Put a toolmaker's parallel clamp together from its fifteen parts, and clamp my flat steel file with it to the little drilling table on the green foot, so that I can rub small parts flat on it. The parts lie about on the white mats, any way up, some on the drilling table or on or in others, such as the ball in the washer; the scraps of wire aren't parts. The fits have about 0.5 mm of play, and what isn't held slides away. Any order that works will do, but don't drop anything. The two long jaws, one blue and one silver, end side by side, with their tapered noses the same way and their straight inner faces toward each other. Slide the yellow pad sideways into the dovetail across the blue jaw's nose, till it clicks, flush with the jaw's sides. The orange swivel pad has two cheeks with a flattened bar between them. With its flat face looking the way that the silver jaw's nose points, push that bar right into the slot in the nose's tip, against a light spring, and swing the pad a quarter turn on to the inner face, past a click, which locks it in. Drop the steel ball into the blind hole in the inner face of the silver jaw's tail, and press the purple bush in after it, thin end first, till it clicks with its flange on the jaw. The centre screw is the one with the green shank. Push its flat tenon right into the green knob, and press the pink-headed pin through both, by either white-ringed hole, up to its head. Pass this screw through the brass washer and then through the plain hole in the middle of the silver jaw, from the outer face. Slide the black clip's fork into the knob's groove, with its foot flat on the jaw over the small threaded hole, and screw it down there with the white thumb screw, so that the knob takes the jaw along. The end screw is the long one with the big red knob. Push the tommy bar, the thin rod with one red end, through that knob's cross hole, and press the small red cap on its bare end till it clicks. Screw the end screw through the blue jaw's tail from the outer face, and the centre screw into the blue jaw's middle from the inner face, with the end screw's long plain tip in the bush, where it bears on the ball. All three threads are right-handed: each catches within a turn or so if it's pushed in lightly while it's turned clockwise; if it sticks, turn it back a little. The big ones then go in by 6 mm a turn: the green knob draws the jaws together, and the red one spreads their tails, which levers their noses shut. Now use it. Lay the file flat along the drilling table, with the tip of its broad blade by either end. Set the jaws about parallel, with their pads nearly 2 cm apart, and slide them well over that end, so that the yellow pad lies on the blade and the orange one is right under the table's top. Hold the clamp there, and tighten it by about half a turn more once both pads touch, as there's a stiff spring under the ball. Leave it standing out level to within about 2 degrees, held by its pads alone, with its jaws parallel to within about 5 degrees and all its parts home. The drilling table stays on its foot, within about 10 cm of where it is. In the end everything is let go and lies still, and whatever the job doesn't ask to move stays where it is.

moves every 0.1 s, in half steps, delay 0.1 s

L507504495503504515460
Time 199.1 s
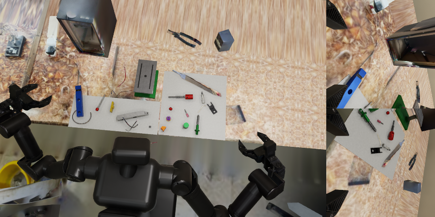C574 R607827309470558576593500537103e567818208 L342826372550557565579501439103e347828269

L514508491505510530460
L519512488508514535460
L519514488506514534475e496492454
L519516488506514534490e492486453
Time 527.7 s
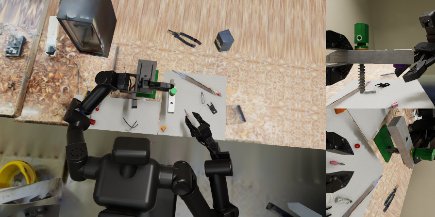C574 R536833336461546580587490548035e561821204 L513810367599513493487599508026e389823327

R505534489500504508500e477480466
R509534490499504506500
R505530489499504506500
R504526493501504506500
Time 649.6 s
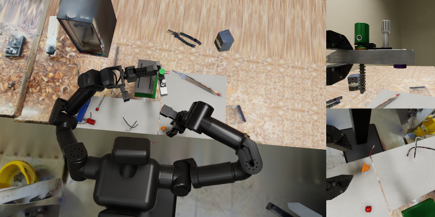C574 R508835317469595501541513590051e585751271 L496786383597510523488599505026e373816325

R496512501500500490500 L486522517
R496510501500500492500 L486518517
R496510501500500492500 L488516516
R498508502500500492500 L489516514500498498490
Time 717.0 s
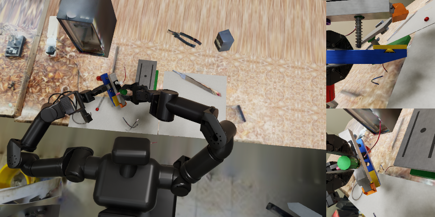C574 R448804360433567531497540408029e554729293 L426826379571539558437572530026e335805274

R497508505
R497508505
R497506505
R497506505
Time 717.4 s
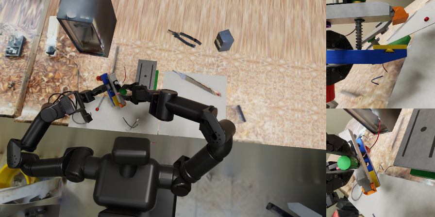C574 R447805361433567531497540408029e553729294 L426826379571539558437572530026e335805274

R495508505
R495508503
R497508503
R497506505
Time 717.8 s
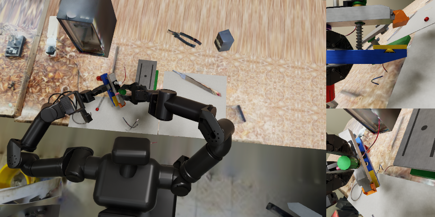C574 R446806361433568531497540408029e553729295 L426826379571539558437572530026e335805274

R497506505
R495506505
R495508505
R497506505
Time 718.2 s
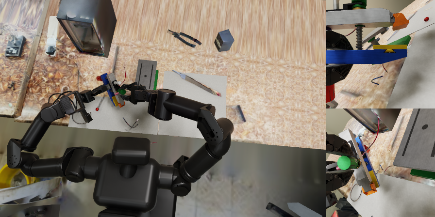C574 R445808361433568531497540408029e552729296 L426826379571539558437572530026e335805274

R497506505
R495506505
R497506505
R499504504
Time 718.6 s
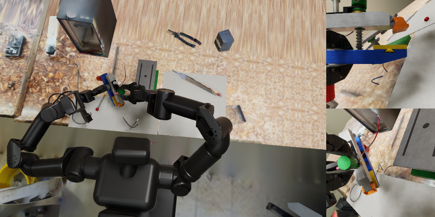C574 R444809362433568531497540408029e551730297 L426826379571539558437571530026e335805274

hold
hold
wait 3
R500500502491512504490
R500502502479524510490
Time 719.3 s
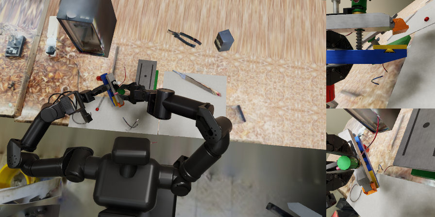C574 R444809362433567531495538408029e551730297 L426826379571539558437571530026e335805274

R498500502477526511490
R498500500477526511490
R496502499477526511490
R496502499477526511490
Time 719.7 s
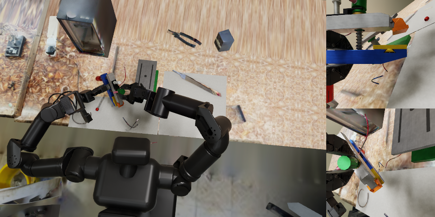C574 R444809362434567533474521406029e550730298 L426827379571540558436571529026e335805274

R498500500476528513490
R498500498476528513490
R498500498476526513490
R498500500477526511490
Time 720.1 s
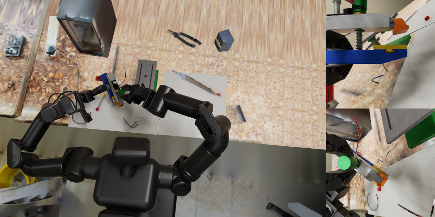C574 R444809362435567535454501411029e550731298 L426827379571540558436571529026e335805274

R498500500475526513490
R498500498475526513490
R498500498476526513490
R498500498476526513490
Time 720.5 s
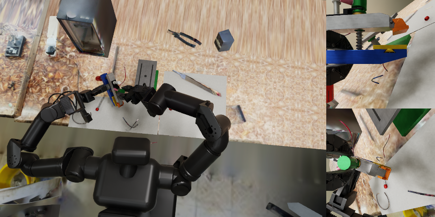C574 R444809362436568536438481424029e551732299 L426827379571540558436571529026e335805274

R497500497475526513490
R497500497475526513490
R497500497476526513490
R497500497476528513490
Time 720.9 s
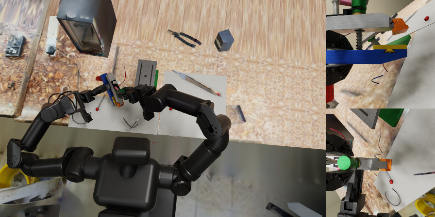C574 R444809363437569537426464443029e551733300 L426827379571540558436571529026e335805274

R497500497476526513490
R497500497476526513490
R497500497475526513490
R497500495476526513490
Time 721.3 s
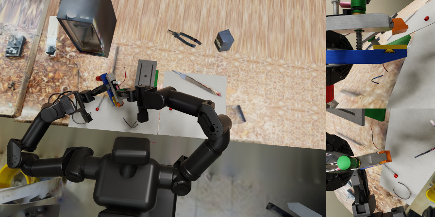C574 R444809363439570537421449467029e553735300 L426827379571540558436571529026e335805274

R497500495476526515490
R497500495476526515490
R495500497476526513490
R495500497476526513490
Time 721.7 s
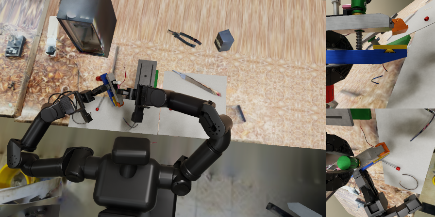C574 R444809363440571537422438493029e554736301 L426827379571540558436571529026e335805274

R495500495476526513490
R495500495476526515490
R494500492476526515490
R494500492476526513490
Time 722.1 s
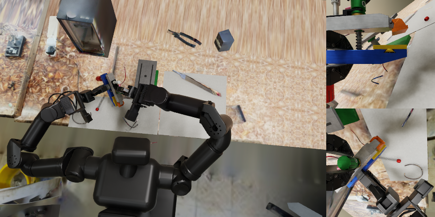C574 R444809363442572537429432521029e555737301 L426827379571540558436571529026e335805274

R493498494476524513490
R493498494476524513490
R493498494476526515490
R493498494476526515490
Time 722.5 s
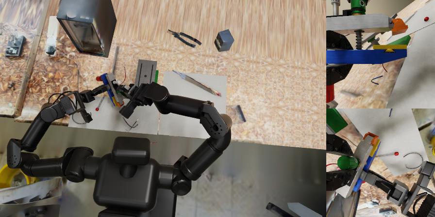C574 R444809363443574536442433547029e555738302 L426827379571539558437572530026e335805274

R493498494478524514490
R493498496478524514490
R491498496476526515490
R490498498476526515490
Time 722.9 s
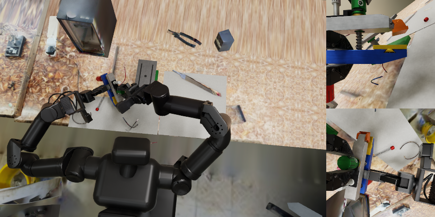C574 R444809363443575534460439568029e554739303 L426826379572539558437572530026e335805274

R490496498478526514490
R492496498478526514490
R490496498478524514490
R492496500478526514490
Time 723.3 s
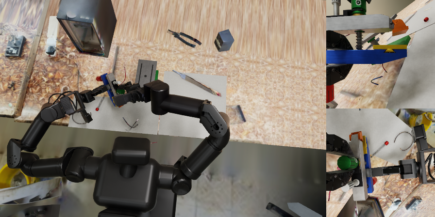C574 R444809363443576532481450585029e554740304 L426826379572539558437572530026e335805274

R492496500478526514490
R492496500478526514490
R492496500478526514490
R492496500478526514490
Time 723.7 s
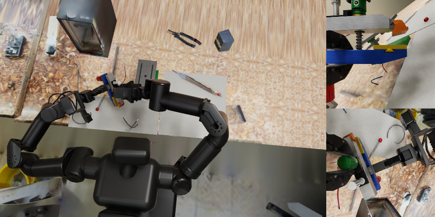C574 R444809363443576530503465594029e553741306 L426826379572539558437572530026e335805274

R492496500478526515490
R491496502478526515490
R493496503478528514490
R493496503478528514490
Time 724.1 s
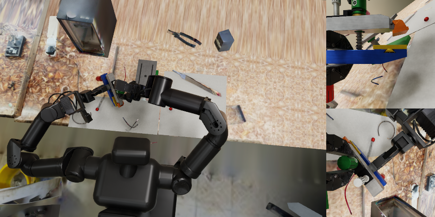C574 R444810363442576529525483595029e552742307 L426827379571539558437571530026e335805274

R494496501478526514490
R493496503478526514490
R495496503476528513490
R497498505476528513490
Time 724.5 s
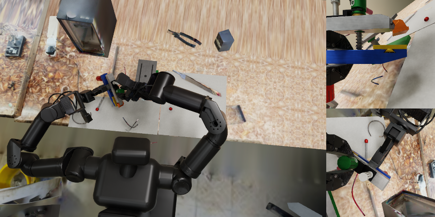C574 R444809363441576527544503590029e552744308 L426826379571539558437571530026e335805274

R497498505478528514490
R497498505478530514490
R497498505476530515490
R499498506476528515490
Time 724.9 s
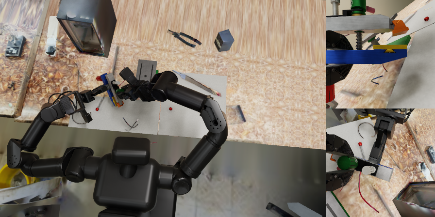C574 R443809363440576526561522576029e553745308 L426827379571539558437571529026e335805274

R499498506476528513490
R499498504476530513490
R499500504476530513490
R499500504476530513490
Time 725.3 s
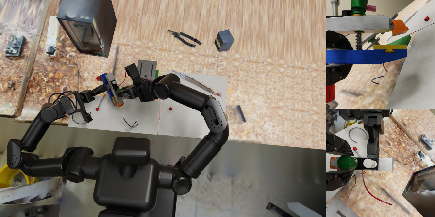C574 R443809363439575525572540557029e555747308 L426826379571539558437571529026e335805274

R499500504488518508490
R500500502497506503490
hold
hold
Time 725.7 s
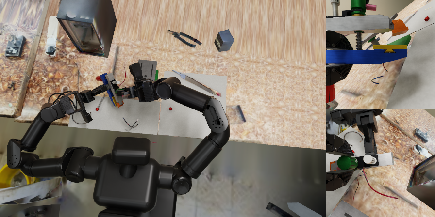C574 R443809363438574525575547547029e556748308 L426826379571539558437571529026e335805274

hold
hold
hold
hold
R500500502502500500514
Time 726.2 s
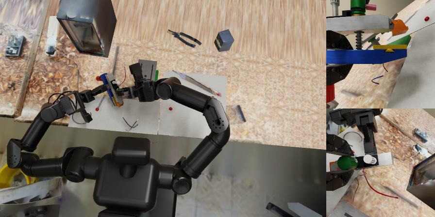C574 R443809363438574525575548546029e556748308 L426826379571539558437571529026e335805274

R500500502502500500511
R498500500500500500509
R499502494
R499504494
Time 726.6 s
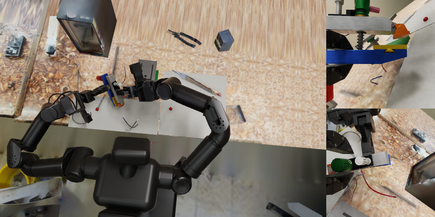C574 R443809364437573526575548546039e557748308 L426827379572540557437571530026e335805274

R499504494
R499504496
R499504494
R499504494
R499504494
R499504494
R499504494
R499504494
R499504494
R499504494
R499504496
R499502496
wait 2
R501504496502500502500
R501506494505502503500
R506506493505502505500
R506506493505502505500
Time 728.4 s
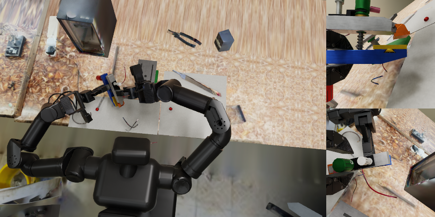C574 R443809363436572528575548547039e558749307 L426827379571540558437571530026e335805274

R505506495505504505500
R505506495505504505500
R506508493505504505500
R508508494505504505500
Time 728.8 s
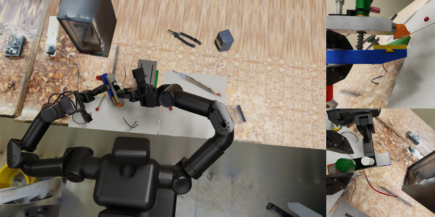C574 R444810362434568533574548547039e562751305 L426827379571539558437571530026e335805274

R505508495531472489500
R504506499558442470500
R503500505568434464500
R501496506568434464500
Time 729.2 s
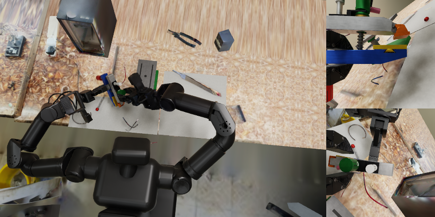C574 R445811361433566534561522576039e563750304 L426827379571539558437571530026e335805274

R502496502568434464500
R500498498568434464500
R502502498568432464500
R500502498566432464500
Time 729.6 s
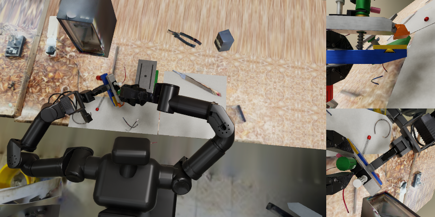C574 R444810362433566535514465593039e561746303 L426827379571539558437571530026e335805274

R502504498565434466500
R504504499565434466500
R508508500566436464500
R507504504568436464500
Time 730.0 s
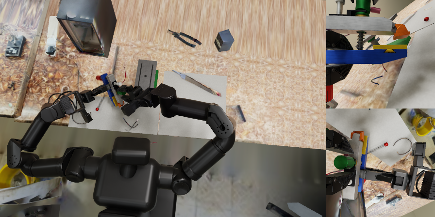C574 R444810361433566534459429557039e561744302 L426827379571539558437571530026e335805274

R505504503566434464500
R507504506566434464500
R508502508568436464500
R506500508568434464500
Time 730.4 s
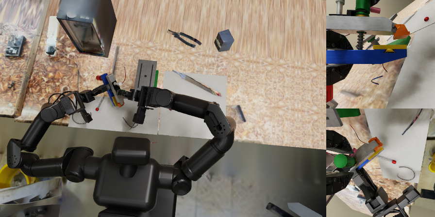C574 R444811360433566534428432490039e558740301 L426827379571539558437571530026e335805274

R505498505568434464500
R505498507568434464500
R503498505568434464500
R501498504568434464500
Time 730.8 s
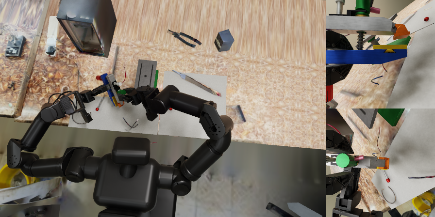C574 R444811361433566534437473428039e554735300 L426827379571539558437571530026e335805274

R502500498537462480500
R502502498510492494500
R503502503
R503502503
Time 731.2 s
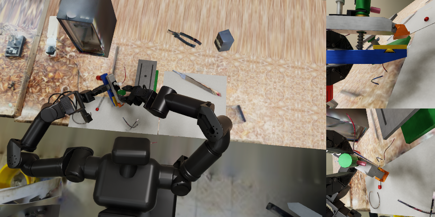C574 R444811361433566534453499412039e552733299 L426827379571539558437571530026e335805274

R503500503
R503500503
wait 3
R503500503
R505498507
R505498507
R503498507
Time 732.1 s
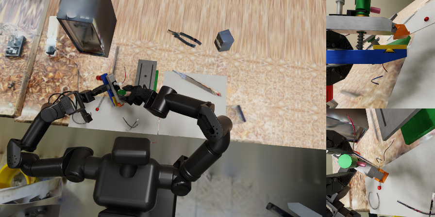C574 R445811362434567534453499412039e552732299 L426827379571539558437571530026e335805274

hold
hold
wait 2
R500500500500500500460
R500500500498500500460
